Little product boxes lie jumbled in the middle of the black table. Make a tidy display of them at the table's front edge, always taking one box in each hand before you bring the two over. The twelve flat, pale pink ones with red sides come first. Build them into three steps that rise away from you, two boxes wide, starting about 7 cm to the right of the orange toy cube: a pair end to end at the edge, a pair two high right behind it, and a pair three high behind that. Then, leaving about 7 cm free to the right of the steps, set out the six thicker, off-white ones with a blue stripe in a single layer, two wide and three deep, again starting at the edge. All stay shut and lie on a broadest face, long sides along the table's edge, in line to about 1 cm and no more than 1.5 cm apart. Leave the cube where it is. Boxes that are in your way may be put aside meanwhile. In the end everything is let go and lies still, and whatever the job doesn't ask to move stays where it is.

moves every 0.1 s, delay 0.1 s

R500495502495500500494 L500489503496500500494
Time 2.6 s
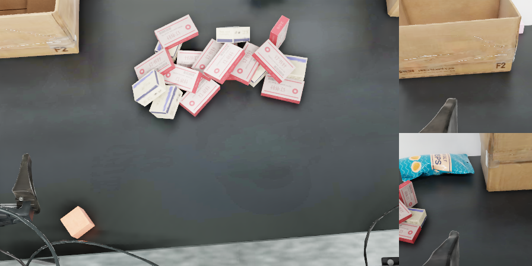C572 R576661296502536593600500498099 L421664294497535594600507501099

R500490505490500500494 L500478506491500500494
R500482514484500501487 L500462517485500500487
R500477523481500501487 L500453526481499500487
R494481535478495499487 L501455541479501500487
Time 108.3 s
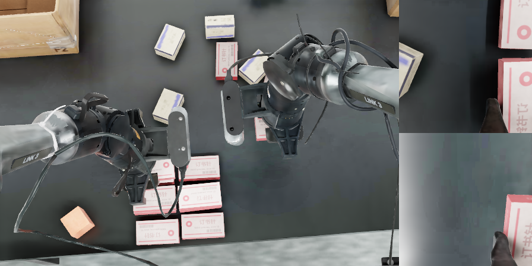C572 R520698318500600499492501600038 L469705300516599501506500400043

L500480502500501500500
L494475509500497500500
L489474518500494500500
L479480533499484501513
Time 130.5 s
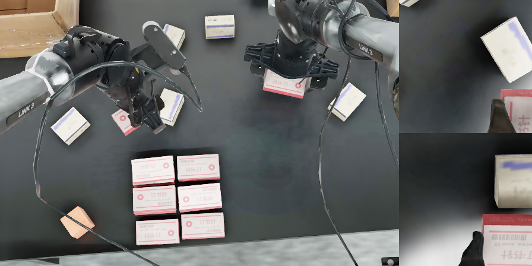C572 R529701337500600501597500475068 L468694323512599508557500418038

R499491500
R499492500
R499492500
R499492500
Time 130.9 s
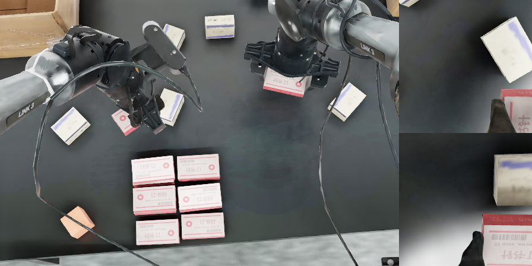C572 R530701337500600501597500475068 L468694323512599508557500418038

R499493501
R499496501
R499498500
hold
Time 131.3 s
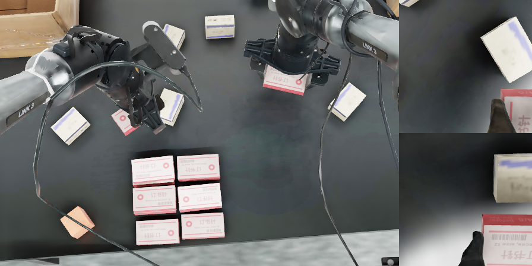C572 R529699337500600501597500475068 L468694323512599508557500418038

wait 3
L503499491500506500500
L506498481500511500500
L510496467500522500500
L513495457500530500500
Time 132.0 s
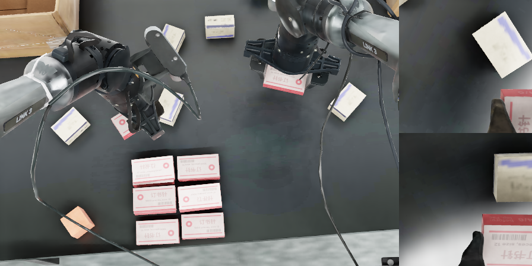C572 R529699337500600501597500475068 L469693319512599507552499414038

L515496453500534500500
L515497451500535500500
L512505462500527499500
L508512473500518499500
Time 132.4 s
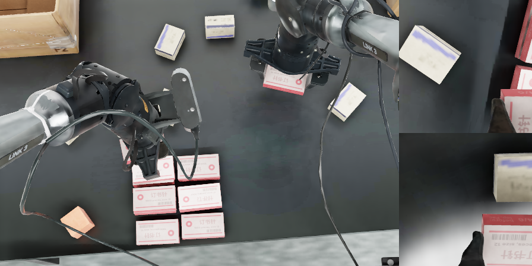C572 R529699337500600501597500475068 L473692303514599501514499401038

L505511487500509499500
L503506495500504500500
L502504498
L501503498
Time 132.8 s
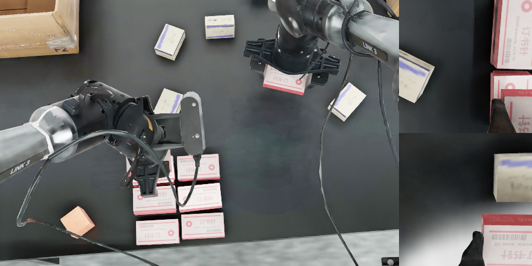C572 R529699337500600501597500475068 L474694301516599501507500400038

L500503498
L500503498
L500503499
L500503499
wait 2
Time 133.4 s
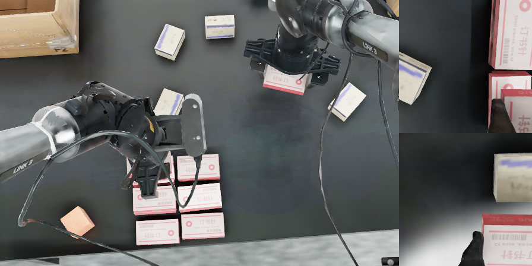C572 R529699337500600501597500475068 L475695300515599500507499400038

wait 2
L500506500
L500513500
L500516500
L499517499
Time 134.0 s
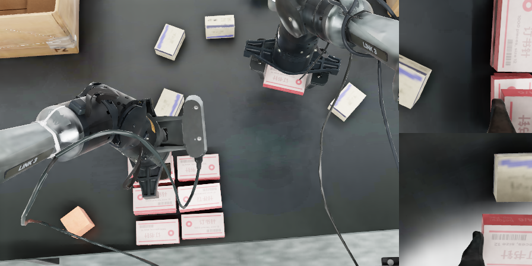C572 R529699337500600501597500475068 L475698301515599500506499400038

L499515499
L499513499
L499508499
L499504498
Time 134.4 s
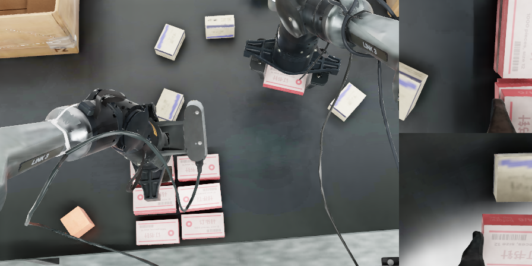C572 R529699337500600501597500475068 L475702301515599500506499400038

L499502498500500500514
L499501498
L499501498500499500496
L498501498499499500491
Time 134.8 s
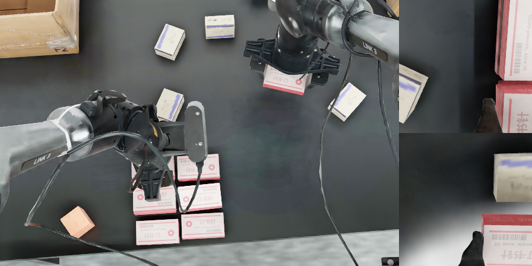C572 R529699337500600501597500475068 L475702301515599500506500400045

L499489500500500500500
L500477502501501500500
R492498494500499500500 L492472507501497500500
R483496487500497500500 L484471511501494500500
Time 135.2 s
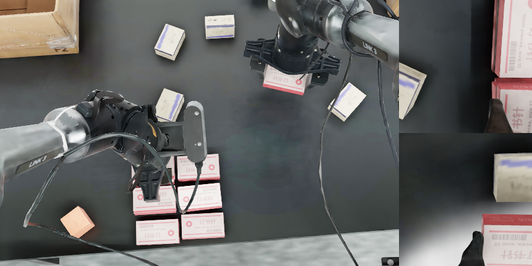C572 R529699337500600501597500476068 L475698300515599500505499400041

R469493474500494500500 L467477517500486500514
R460492463500491500500 L453481520500479501514
R452491452499489499500 L442482523500473501507
R448491447498487499500 L435482524499469502500
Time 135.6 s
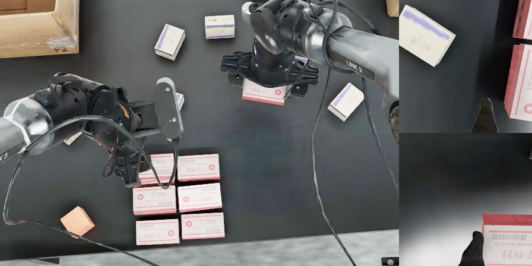C572 R516695327498600502599502486068 L462692306515599504526500403054

R448490446498486498500 L433480525499468501500
R449490448499486498500 L433480525500468501500
R457491458500490499500 L441483523500472500500
R464493467500492500500 L449485523501477500500
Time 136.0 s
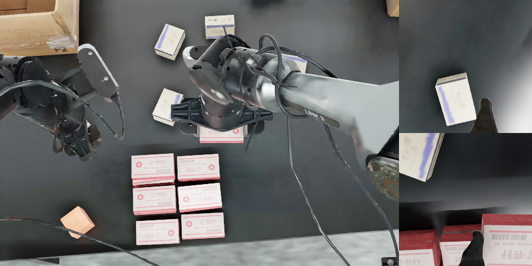C572 R500692312499600500600501502068 L444688313513599507555499416054

R476500476500495499500 L465495518501485500500
R485507482500497499500 L478504513501491500500
R495514488 L489506508501495500500
R501517494 L495503506
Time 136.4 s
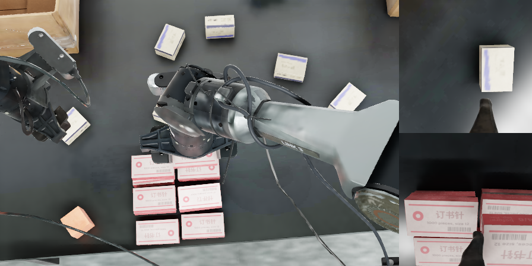C572 R491691303498600501600502509068 L433687317511599509568499427054

R504515497 L498500504
R504512499 L498500502
R503508500 L498500502
R503507501 L498500502
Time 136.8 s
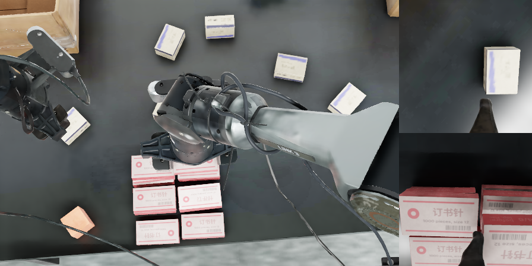C572 R491693302498600500600502509068 L432688318511599510569499428054

R503507501
R503507501
R503506501
R502504501
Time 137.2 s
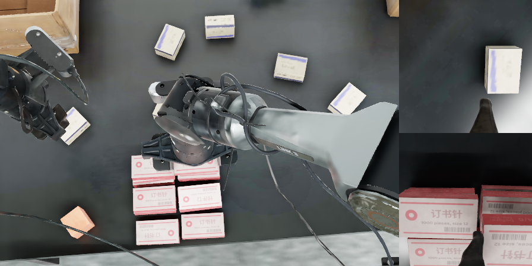C572 R492694302499600500600501508068 L432688318511599510569499428054

R501502501
hold
hold
hold
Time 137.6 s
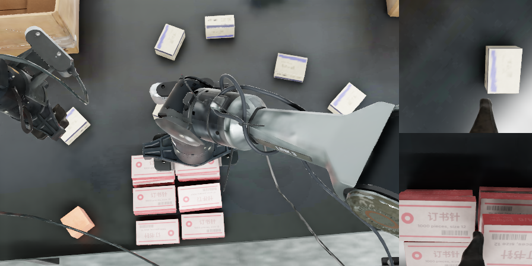C572 R492695302499600500600501508068 L432688318511599510570499428054

R504503501 L503513501499501500500
R507507503 L505527500
R507509504 L505538501
R505508504 L506544499
R502508503 L506538499
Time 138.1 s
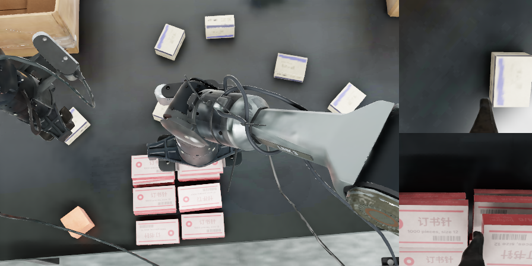C572 R494697302500600500600500507068 L433698319511599509570499429054

R501508502 L505531499
R501509502 L504523498
R501509503 L504519497
R501509503 L502510497
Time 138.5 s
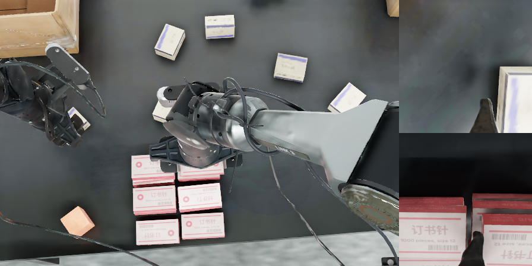C572 R494700302499600500600500507068 L433706321512599510570499429054

R501509503 L500503497500501500500
R500506501 L500500496
R499503499 L500500496
R499502499501499500514 L500500496499501500494
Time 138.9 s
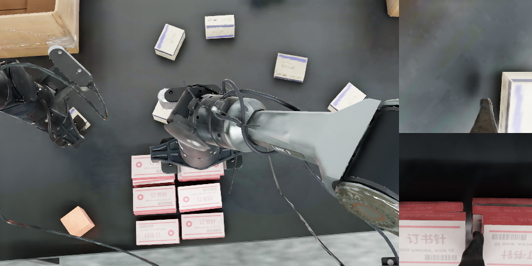C572 R494702303499600500600501507068 L434708321512599511570499429054

L500500495499501501494
R500502500500499499496 L500500496499501500491
R500501500500500499491 L500500497500501500493
R499487500500500500500 L500499499500501500487
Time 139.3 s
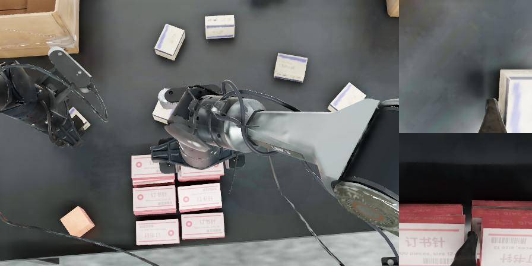C572 R494702303500600501600500508070 L434708320512599510570499428043

R498473501 L500499500500501500487
R505469508500496501494 L500499501500500500487
R512471514500492501494 L500499501500500500487
R526479527500479500487 L501499501500500500494
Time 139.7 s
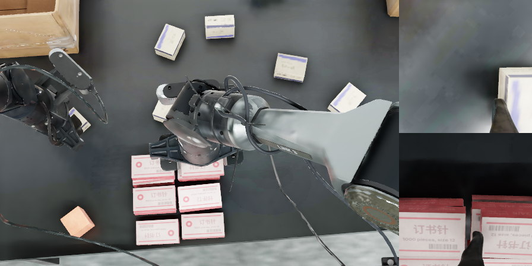C572 R495696304499600502599501512065 L434708320512599509569499428036

R538484539500469499489 L500499501501500500494
R545484545500460498494 L500489503501501500494
R547484546499456498500 L500479504502501501504
R546483545499454499500 L500474502
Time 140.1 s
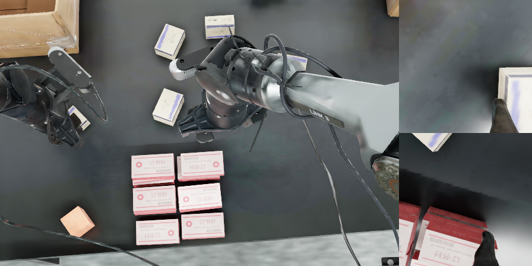C572 R507692320500600501588499548055 L434705320512599511569500428036

R544481547500453500500 L499475500
R543480547500453501500 L500479499499499500500
R543479548500454501500 L501481499
R540483544500459500500 L501488500
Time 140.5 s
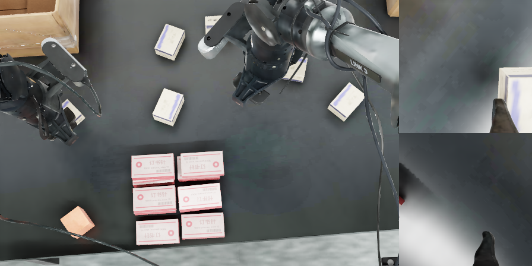C572 R519688335500600502558499582055 L433699320511599511569500427036

R537488539499464500500 L500493501
R525500527499475500500 L500497502
R516509517499484501500 L500498502
R506508508499492501500 L500498503
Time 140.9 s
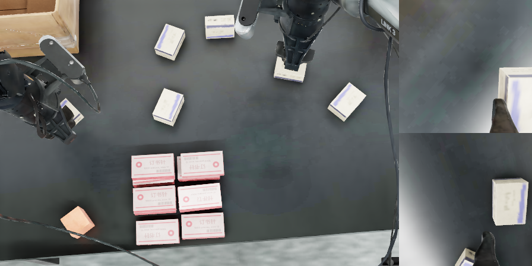C572 R530687348500600501523499597055 L433697319511599510569500428036

R501503504499496501500 L500498503
R498499504 L500499502
R498497504 L500499501
R498497503
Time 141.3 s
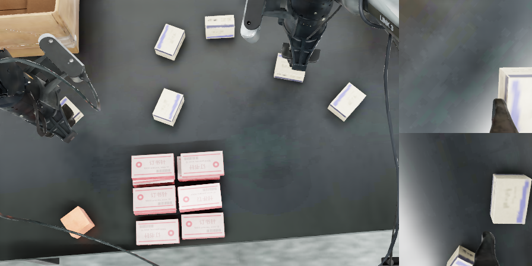C572 R530688349501600500519500598055 L433697320511599511569500428036

R498497502
R499497502
R499498501
hold
